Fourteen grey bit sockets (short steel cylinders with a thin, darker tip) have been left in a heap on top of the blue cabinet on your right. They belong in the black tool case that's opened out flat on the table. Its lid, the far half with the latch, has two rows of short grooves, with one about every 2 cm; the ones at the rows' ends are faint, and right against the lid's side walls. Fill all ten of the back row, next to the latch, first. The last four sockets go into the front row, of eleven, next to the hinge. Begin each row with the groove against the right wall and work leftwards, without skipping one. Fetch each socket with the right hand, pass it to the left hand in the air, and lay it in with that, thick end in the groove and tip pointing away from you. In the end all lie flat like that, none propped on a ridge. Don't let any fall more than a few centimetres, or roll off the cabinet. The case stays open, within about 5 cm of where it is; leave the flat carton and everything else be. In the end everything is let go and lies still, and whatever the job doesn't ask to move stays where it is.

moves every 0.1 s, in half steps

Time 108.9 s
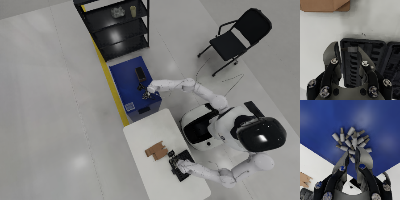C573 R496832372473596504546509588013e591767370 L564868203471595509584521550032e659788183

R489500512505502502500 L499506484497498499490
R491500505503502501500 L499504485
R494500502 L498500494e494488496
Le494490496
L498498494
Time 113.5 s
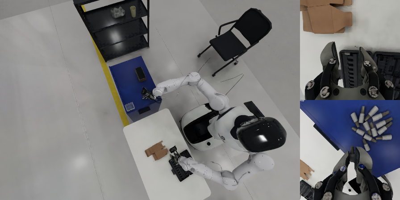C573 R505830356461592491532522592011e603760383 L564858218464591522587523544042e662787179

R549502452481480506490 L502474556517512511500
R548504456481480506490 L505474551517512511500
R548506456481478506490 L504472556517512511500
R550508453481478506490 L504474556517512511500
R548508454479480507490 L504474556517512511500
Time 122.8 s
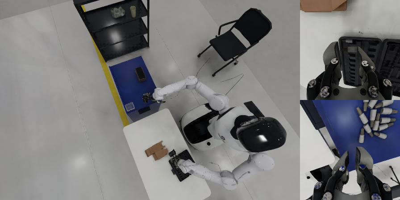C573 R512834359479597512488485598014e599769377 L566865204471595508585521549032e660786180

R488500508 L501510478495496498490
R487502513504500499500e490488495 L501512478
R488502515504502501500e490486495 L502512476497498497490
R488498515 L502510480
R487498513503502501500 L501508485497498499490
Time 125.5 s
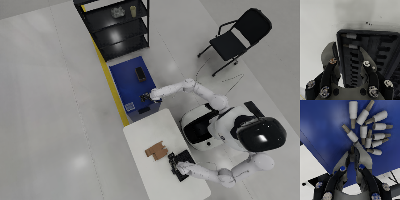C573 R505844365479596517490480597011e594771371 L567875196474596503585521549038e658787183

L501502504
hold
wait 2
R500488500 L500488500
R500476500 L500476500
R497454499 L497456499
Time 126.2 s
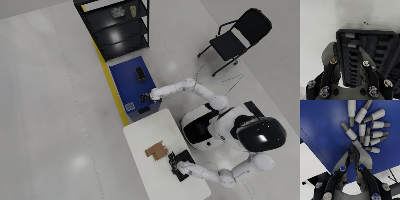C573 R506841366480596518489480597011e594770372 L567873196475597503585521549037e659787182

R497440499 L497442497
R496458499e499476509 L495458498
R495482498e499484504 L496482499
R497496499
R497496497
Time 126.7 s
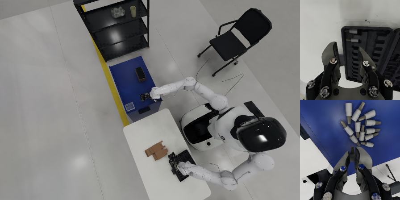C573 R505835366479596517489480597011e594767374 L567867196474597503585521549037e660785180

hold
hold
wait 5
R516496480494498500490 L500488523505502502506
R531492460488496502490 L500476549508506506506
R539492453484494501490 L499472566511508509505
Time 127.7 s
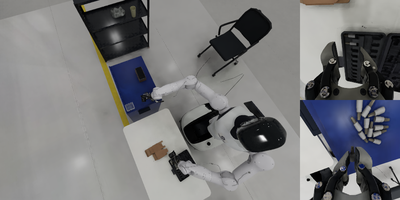C573 R509834359478597511488487598010e597765377 L566863202471596507585522548041e661786179

R541494452479492501490 L502474567514510510500
R539496453475490500490 L501474565517512511500
R540498455475490500490 L499472566518512511500
R542500456473492501490 L501472565518512511500
R543500454473490501490 L501472565518512511500
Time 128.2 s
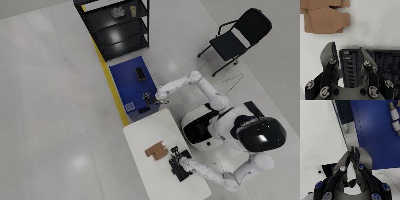C573 R518832345476596484480511597010e604757384 L566855219464590524588523542042e664787177

R542502456473490501490 L503474564519512513500
R542504456471490501490 L501474565519514513500
R545506457471490501490 L500474563519514513500
R545506457470490500490 L501472565519514513500
R544508455470488500490 L503474564520514514500
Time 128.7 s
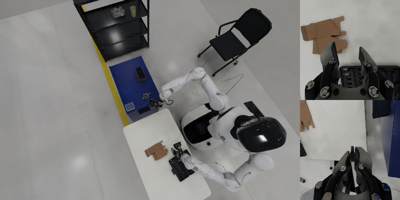C573 R527832332476586456471537588010e609748388 L566848235458580543589527536042e666789176

R542508456470490500490 L503474564520514514500
R542508456470490500490 L502474563519514513500
R542508456468490500490 L500472563519514513500
R541510454468490500490 L502472567519514513500
R543512454470490500490 L502474567519514513500
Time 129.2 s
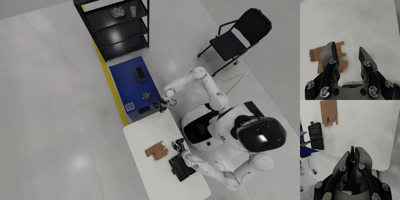C573 R537832319480569431462560570010e611746389 L566840251456566561590533529042e666791178

R543512452468490500490 L500476568519514513500
R543512452468490500490 L499478566519512513500
R543514454470490500490 L499482566518512511500
R541512454471490501490 L498482568518512511500e482502521
R539514453473492501490 L495484567517512511500e479502526
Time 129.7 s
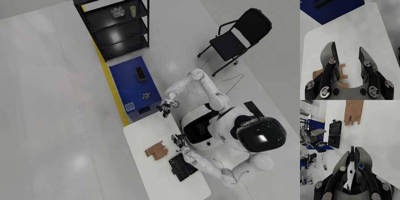C573 R547833305486546412455576547010e609751388 L565833268457549576589538525042e663793183

R539514453475492500490 L495486565514512510500
R524510473485494499490 L496492539508506506500
R522510478487496498490 L498498537508506504500
R521506474485496501490 L494500538508506506500
R528510471485494499490 L494498544508506506500
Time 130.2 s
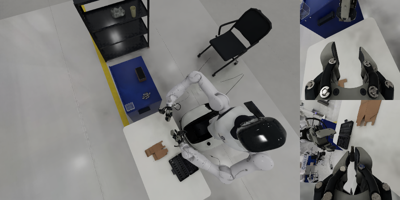C573 R554834297491531405453582532010e607757387 L564830279460540583588542523042e659793188

R516506484492496501490 L496502527505504502500
R511508488496498499490 L496506520
R513506487 L494510519
R514506487496500499490 L494508521503500501500
R513504487 L496506518
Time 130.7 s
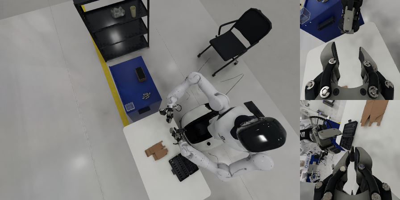C573 R556834293492527404452583528010e607760386 L562831284460537584588542523042e657794193

R513504487496498499490 L497508516
R513504487 L495506516
R511506490497498499490 L495508516501502502500
R510504492 L496506514
R509504495 L498504507
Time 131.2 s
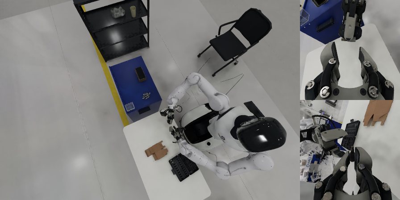C573 R558835290493525403452584525010e606761385 L561832287461537584588543522042e655794196

R506504498
R502504499
hold
hold
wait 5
L495506510501498497500
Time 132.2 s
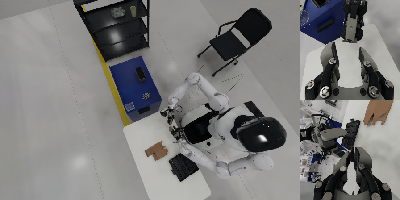C573 R559835290493525403452584525010e606762385 L561832287461537584588543522042e655794196

L491510518
L493512522
L495512516501498497500
L497508510
L497508510
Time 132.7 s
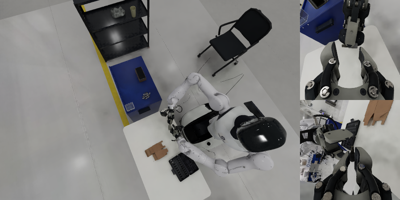C573 R559835290493525403452584525010e606762385 L559834291460536584588542524042e653794200

L495508510
L498506511
L499506509
L498506507
L499504504502500499479
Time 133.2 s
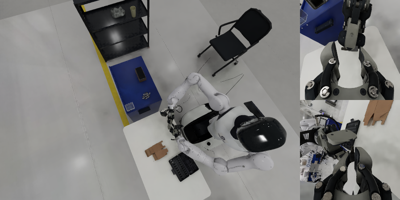C573 R559835290493525403452584525010e606762385 L558835293460536584588542524039e652794203

L501502502502500499479
L502502499500500500485
L500502500499500498490
L500502500499500498490
L500502500500500500490
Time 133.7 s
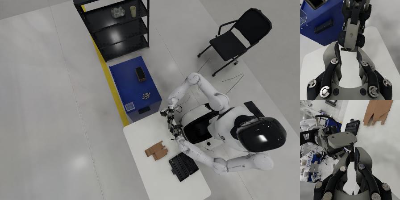C573 R559835290493525403452584525010e606762385 L558835294460536584588541524032e652794203

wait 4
R502498499498500501514
R502498499498500501510
R502500499500500500508
hold
hold
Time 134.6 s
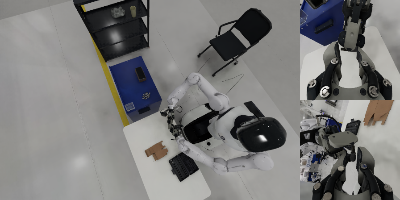C573 R559835290493525403452584525020e607761385 L558835293460536584588541524032e653794203

hold
R500496519
R502490537
R488490551499512492500 L509494482
R474494553499524484500 L516488467
R471498550499528479500 L515494451494496496490
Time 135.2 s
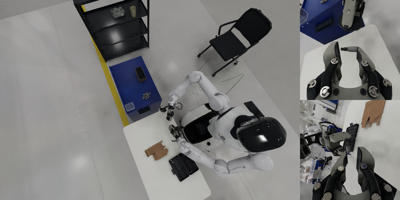C573 R555833300484524404461588528020e608756387 L560834289460537584588541524032e655794198

R469496544499530477500 L512498449492494494490
R469496540498530475494 L510504448491492492490
R471498538497530478494 L509510446489492493490
R470498536497530478495 L507512447489492493490
R469498534499530477500 L505512447489492491490
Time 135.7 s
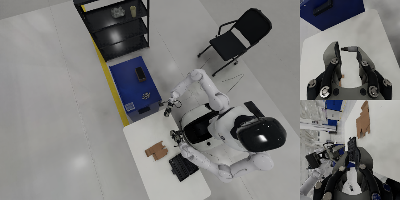C573 R547832309465526410486594532014e610750388 L562837276457546577589538526032e659794190

R471496533499530477500 L503512448489492491490
R472496531496530476500 L503512448487492492490
R472498531496530476500 L503512446487492492490
R472496531497528478500 L503512446487492492490
R472496531497530478500 L501512447487490492490
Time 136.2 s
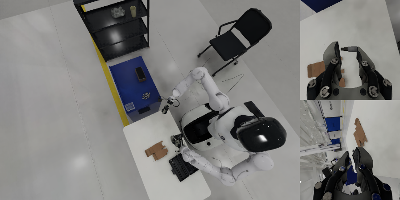C573 R539831318446534423518594529013e611744389 L563842262456560567590533529031e663793184

R470494529497530478500 L501512447487490492490
R471492527497530478500 L503512446486490490490
R469490527497530480500 L503512446486490490490
R469490527497530480500 L501512447485490493490
R469490527497530480500 L503512446484490491490
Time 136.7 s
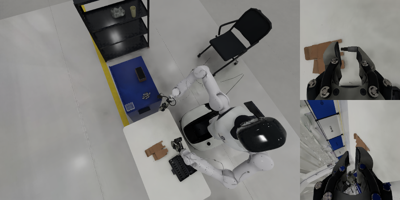C573 R531831326435545439544588518013e613739389 L565847248456572554590529533031e665791180

R469490526497530480500 L503512446486490490490
R469490526495530480500 L501512447487490492490
R467490526495530480500 L501514447484490491490
R467490526495530479500 L503512446484490491490
R467488526495530480500 L500512445486490490490
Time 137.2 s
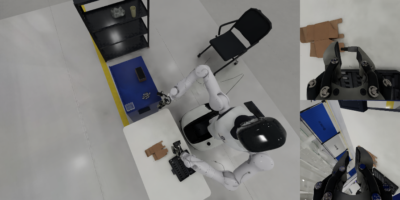C573 R524831334431558456564577500013e614737390 L566852235459582540589526538031e665790178

R467490526497532480500 L501516442486490490490
R465492529497532480500 L502516444484490491490
R465490527495530480500 L504516444484490491490
R464492529495530480500 L502516444486490490490
R461494528495530480500 L502516444486490490490
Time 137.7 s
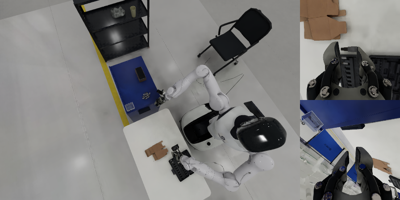C573 R518832342435571474576561479013e614739390 L567857221464590525587523542031e664788177

R461494528495532480500 L503518446484492491490
R462494530495532480500 L503516448487492492490
R462494530495530480500 L503518448487492492490
R460496531495530480500 L505518446487490492490
R458496531495532480500 L505518446487492492490
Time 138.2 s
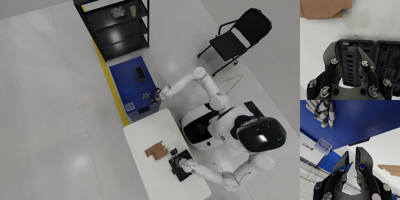C573 R510833351446583490578545456013e610748388 L568862207469594512586522546031e663787177

R458498531495532480500 L503518448487492492490
R460498531496530482500 L502518451489492491490
R463498527495526485500 L503516459491494492490
R469498519494520489500 L501512466492496494490
R474498515496514493500 L502508474495498498490
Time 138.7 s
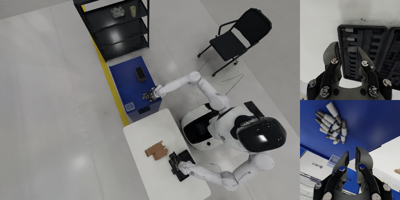C573 R503834358458591498572532439013e603759383 L569866197475597502584521549031e661786178

R479498513498510494500 L500506481497498499490
R481498513499508496500 L500506481
R482498510497506499500 L499504485497498499490
R484498510497506499500e491522486 L500502487
R487498511499506498500e491524486 L500502487
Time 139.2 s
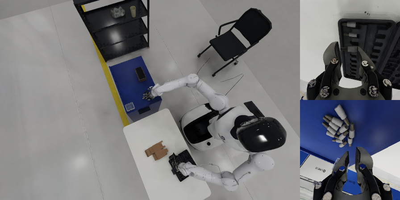C573 R499834361461592500569530434013e600764380 L570868193476597501584521550031e661786178

R491502510499506496500 L499504485497500499490
R492502509 L500502487
R492498503 L497498497
R496496499 L496496501
R497496499 L498496501
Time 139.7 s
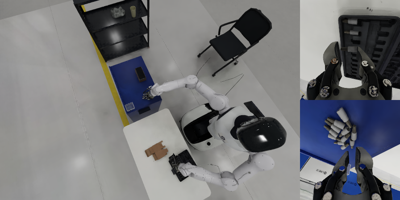C573 R498835362462593501568528433013e598767378 L570869191476597499584521550031e661786179

R498496501
R498496501
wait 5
R491524499 L499518498
R487546498 L501534496
R489550493 L504536499
R490536497 L504530501
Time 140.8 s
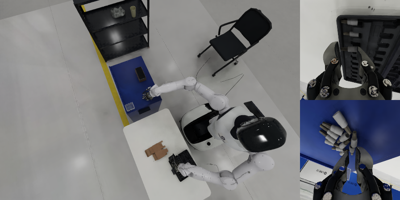C573 R495841362462592501568528433013e597770375 L570873191476597499584521550031e660787180

R491522499 L501520502
R495516498 L503516501
R501514497 L503510501
R503510497 L501506502
R502504499499500498493 L501504502500500500514
